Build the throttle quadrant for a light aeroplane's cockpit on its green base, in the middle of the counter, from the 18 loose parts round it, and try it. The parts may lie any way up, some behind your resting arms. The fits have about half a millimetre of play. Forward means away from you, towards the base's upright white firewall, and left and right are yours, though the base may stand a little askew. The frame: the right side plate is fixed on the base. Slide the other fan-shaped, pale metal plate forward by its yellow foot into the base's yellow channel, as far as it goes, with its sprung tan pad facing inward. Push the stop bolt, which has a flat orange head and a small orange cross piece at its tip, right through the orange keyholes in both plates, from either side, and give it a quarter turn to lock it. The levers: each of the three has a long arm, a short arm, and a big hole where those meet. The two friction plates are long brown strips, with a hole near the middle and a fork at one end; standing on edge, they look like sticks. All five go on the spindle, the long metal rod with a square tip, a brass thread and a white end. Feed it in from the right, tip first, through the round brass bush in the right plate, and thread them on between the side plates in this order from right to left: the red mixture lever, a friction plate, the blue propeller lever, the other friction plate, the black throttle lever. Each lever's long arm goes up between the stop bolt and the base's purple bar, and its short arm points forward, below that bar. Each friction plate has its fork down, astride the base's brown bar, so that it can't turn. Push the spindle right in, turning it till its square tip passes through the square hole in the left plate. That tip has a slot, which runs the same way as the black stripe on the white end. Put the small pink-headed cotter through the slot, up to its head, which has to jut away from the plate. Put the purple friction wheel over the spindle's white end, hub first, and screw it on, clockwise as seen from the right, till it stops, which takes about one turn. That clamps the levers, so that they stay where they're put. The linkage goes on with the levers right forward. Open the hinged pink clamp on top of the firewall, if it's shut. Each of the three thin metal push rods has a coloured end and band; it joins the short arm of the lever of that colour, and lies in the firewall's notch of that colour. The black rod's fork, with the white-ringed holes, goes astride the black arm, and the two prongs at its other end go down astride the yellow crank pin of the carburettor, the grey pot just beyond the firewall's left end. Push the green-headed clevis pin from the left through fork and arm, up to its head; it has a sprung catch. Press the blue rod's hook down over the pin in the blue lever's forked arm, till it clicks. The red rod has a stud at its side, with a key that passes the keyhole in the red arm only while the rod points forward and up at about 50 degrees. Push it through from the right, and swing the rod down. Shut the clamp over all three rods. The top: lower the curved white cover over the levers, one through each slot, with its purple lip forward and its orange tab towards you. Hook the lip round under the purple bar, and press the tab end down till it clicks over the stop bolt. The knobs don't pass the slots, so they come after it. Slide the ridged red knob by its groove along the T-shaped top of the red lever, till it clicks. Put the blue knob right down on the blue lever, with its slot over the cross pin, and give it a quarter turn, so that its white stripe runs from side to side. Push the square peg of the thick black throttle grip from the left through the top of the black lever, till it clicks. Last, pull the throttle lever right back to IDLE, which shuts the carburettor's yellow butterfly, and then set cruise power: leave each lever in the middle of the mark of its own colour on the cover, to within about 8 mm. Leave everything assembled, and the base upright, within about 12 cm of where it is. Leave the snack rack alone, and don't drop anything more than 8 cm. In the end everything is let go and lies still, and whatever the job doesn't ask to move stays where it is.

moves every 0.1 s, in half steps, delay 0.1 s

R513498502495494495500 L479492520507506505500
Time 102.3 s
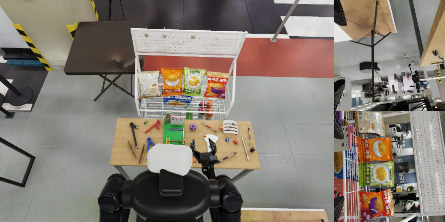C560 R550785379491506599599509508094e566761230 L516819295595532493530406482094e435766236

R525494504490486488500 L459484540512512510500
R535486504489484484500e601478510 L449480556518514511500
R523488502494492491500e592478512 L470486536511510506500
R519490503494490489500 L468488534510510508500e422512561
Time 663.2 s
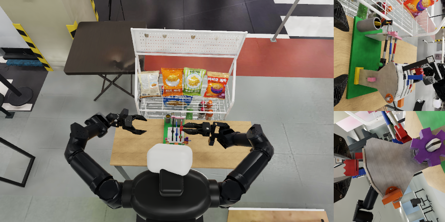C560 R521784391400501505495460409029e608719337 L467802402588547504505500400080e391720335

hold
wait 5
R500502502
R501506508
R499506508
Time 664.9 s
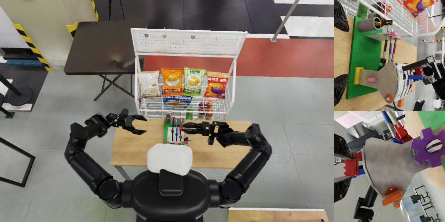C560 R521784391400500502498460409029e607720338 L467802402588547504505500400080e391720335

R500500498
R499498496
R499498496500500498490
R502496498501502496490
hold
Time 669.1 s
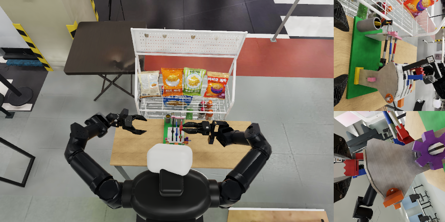C560 R521784391400500501499461408029e607720339 L467802402588547504505500400080e391720335

R503504504
R501502504
R501502504
R501502504
R501504504
R501504504
R503502504
R503502504
R501502504
R501504504
R502506510
R503508516
R503508516
R504510522497506496490
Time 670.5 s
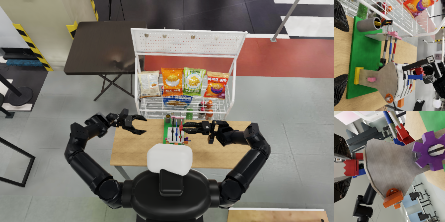C560 R521784391400500499501461408029e606721339 L467802402588547504505500400080e391720335

R500500500500500500490
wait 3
R503502504
R507504505
R505506505
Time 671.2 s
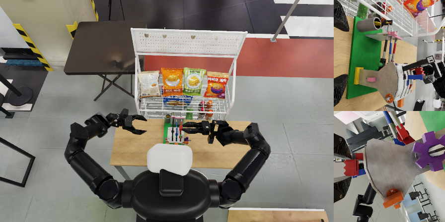C560 R521784391400500499501461408029e606721340 L467802402588547504505500400080e391720335

R503506504
R501506504
R499506504
R499504504
R499504504
R499504504
R499502506
R499502506
R501502506
R501502506
R503502506
R503502506
R503502506
R503504506
R503504504
R503504504
R501504506
R501504506
R501504506
R501504506
R501504506
R501504506
R501504506
R501504506
R501504506
R502506510498504498490
R503508516498506498490
R503508518498506498490
R504510522497506496490
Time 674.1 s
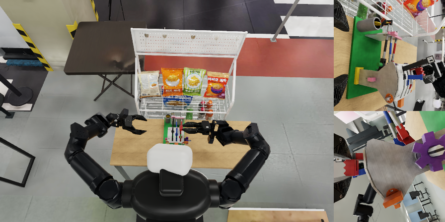C560 R521784391400499499502461408029e606721340 L467802402588547504505500400080e391720335

R500500500500500500490
hold
hold
hold
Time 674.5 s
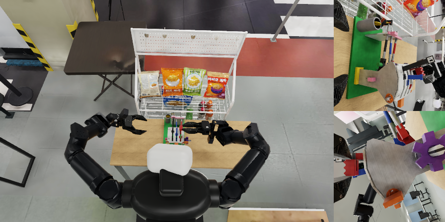C560 R521784391400499499502461408029e606721339 L467802402588547504505500400080e391720335

hold
R500500500
R499498496
R501500496497506496490
R503500495497510494490
R503500495497506496490
R501500496
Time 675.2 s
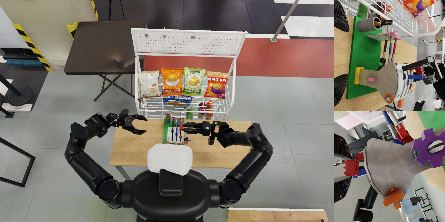C560 R521784391400501504496460408029e608719338 L467802402588547504505500400080e391720335

hold
hold
R501502504
R501506508
R500504510
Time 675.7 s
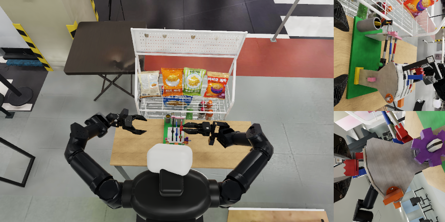C560 R521784391400501503496460409029e608719338 L467802402588547504505500400080e391720335

R501506514
R500500500500500500490
hold
hold
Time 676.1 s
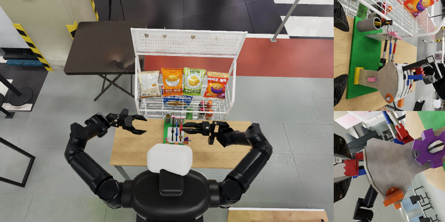C560 R521784391400501503497460408029e607719339 L467802402588547504505500400080e391720335

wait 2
R500502502
R503504504
R503504504
R503504504
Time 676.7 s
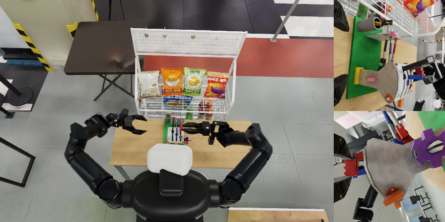C560 R521784391400501502498460408029e607719339 L467802402588547504505500400080e391720335

R503504504
R501504504
R501504504
R501504504
R501504504
R501504504
R501504504
R501504504
R501504504
R501504504
R501506508
R503508514
R503508516
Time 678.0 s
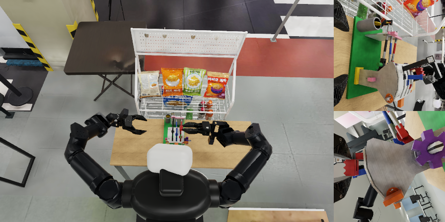C560 R521784391400500501499460408029e607720339 L467802402588547504505500400080e391720335

R502510520
R500500500500500500490
hold
hold
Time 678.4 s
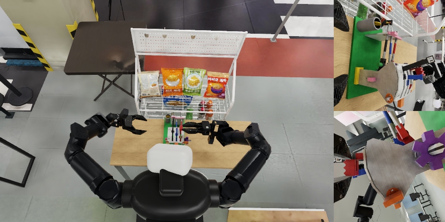C560 R521784391400500500500460408029e606720339 L467802402588547504505500400080e391720335

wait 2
R501504504
R503506504
R503506504
R503506504
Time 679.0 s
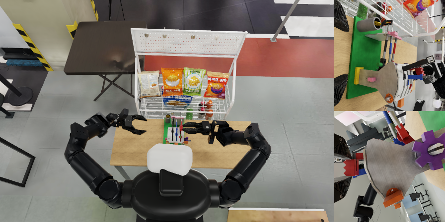C560 R521784391400500500500461408029e606720339 L467802402588547504505500400080e391720335

R501506504
R499506504
R499506504
R499504504
R499504504
R499502506
R501502506
R501502506
R503502506
R503502506
R503504506
R505504505
R503504506
R503506504
R503504504
R501504506
R501504506
R501504504
R501504504
R501504506
R501504506
R501504504
R501504504
R501504506
R502506510
R503508516
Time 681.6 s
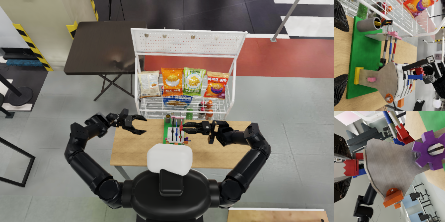C560 R521784391400500500501461408029e606721339 L467802402588547504505500400080e391720335

R503510518
R502512522497506496490
R500500500500500500490
hold
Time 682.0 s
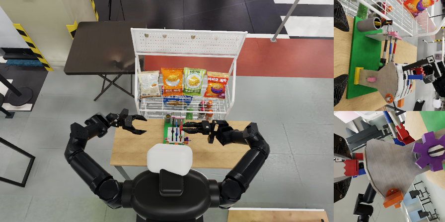C560 R521784391400499498502461408029e605721340 L467802402588547504505500400080e391720335

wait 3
R500500500
R499498496
R501500496497506496490
R501500496497512494490
R501500496498508498490
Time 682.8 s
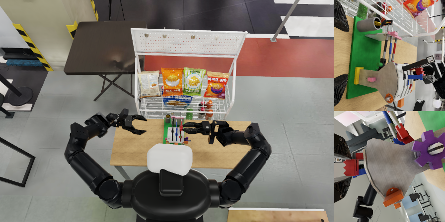C560 R521784391400501502498460408029e607720339 L467802402588547504505500400080e391720335

hold
hold
R498496500
R498496500
R498496500
R498496500
R498496500
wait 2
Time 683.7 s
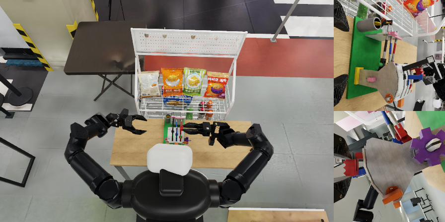C560 R522784391400501504496459409029e608719338 L467802402588547504505500400080e391720335

R498498498
R496498501
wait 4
R499502504
R500506510
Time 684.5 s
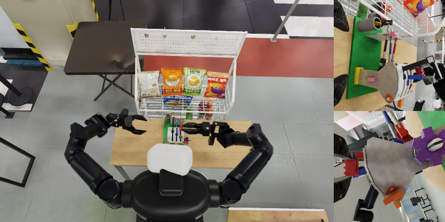C560 R521784391400501504496460409029e608719338 L467802402588547504505500400080e391720335

R501506508
R504508509
R504508511
R504508509
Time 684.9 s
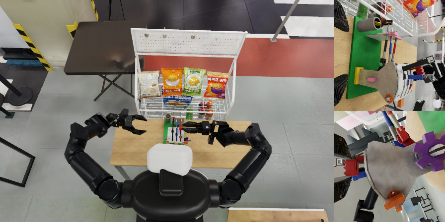C560 R521784393400501504496460409029e606720339 L467802402588547504505500400080e391720335

R504508509
R504510511
R504508509
R503508508
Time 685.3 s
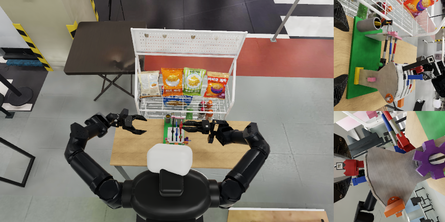C560 R521785395400501504496460409029e605721340 L467802402588547504505500400080e391720335

R504510509
R503508508
R505506505
R505506505
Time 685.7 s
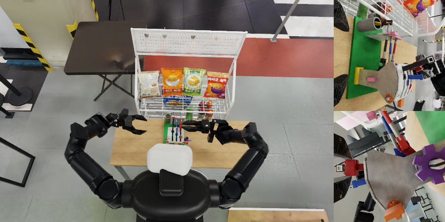C560 R521786396400500503497460408029e604722341 L467802402588547504505500400080e391720335

R505506503
R505506503
R505506503
R505506503
R505506503
R505506503
R505506503500502498514
R505506503500502498508
R505506503500502498506
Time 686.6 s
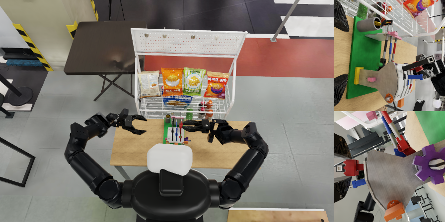C560 R521786396400501504496460409036e604722341 L467802402588547504505500400080e391720335

hold
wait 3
R526488499
R550476497
R558480495499506496500
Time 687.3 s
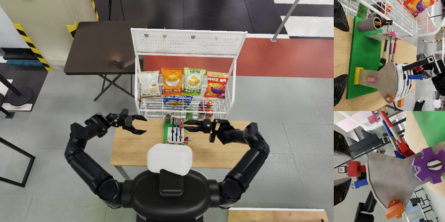C560 R526785397400502504495460409037e606721339 L467802402588547504505500400080e391720335

R554490494497512492500
R555510492494520489500
R555524490493526485500
R554532484490528481500
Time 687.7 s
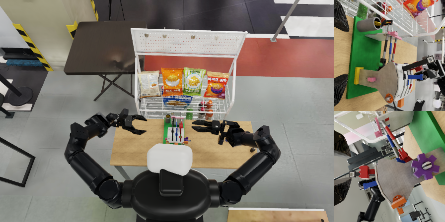C560 R539786396402510517481458411037e614715332 L467802402588547504505500400080e391720335

R554530486490528481500
R552530486493528483500
R555532488493530483500
R554532486490530481500
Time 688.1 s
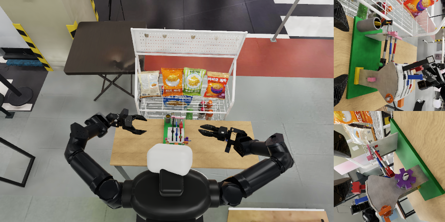C560 R552794394411526537455458421037e623709321 L467802402588547504505500400080e391720335

R553532488490530481500
R551530489493528483500
R553530488493528483500
R553530490492530481500
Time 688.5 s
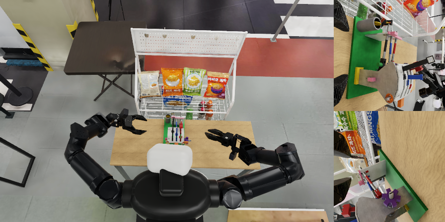C560 R565802392427541554432462437037e628706309 L467802402588547504505500400080e391720335

R553530490492530481500e517504438
R551530489493528483500e512500455
R551528491493530483500
R551530491492530481500
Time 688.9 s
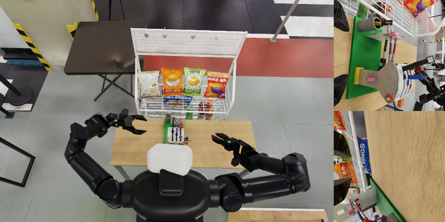C560 R579810390449554566414471458037e631706299 L467802402588547504505500400080e391720335

R551532489492528481500
R553532488493528483500
R553532490493530483500
R525518493496516491500
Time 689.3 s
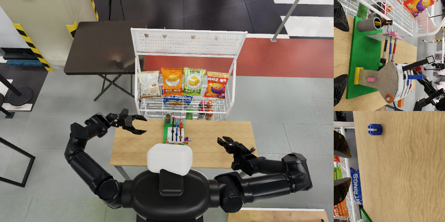C560 R592817389474564572403483480037e631704299 L467802402588547504505500400080e391720335

R519516492497512492500
R532520496496518489500
R529520493494518489500
R512508498497508494500
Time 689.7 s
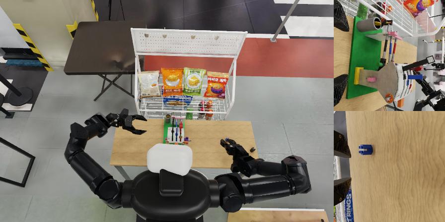C560 R600822387490568572401491494037e631707297 L467802402588547504505500400080e391720335

R506506501499506496500
R514510499499510494500
R514508499497510496500
R513504502499506496500
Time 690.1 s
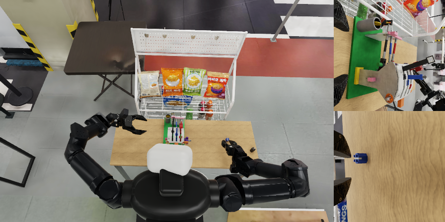C560 R603824386498570571400495501037e632711295 L467802402588547504505500400080e391720335

R511504502499506496500
R510506500499506496500
R509504502499506496500e498548443
R508506499497504496500e497558431
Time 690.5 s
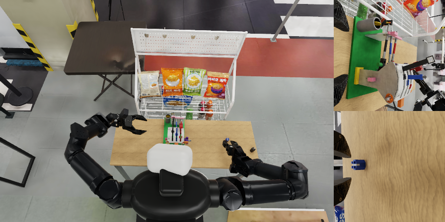C560 R605826386503571571400498506037e632713293 L467802402588547504505500400080e391720335

R514504497499504496500e499554427
R516500499e498546435
R512500498e499540441
R508498499e498538445
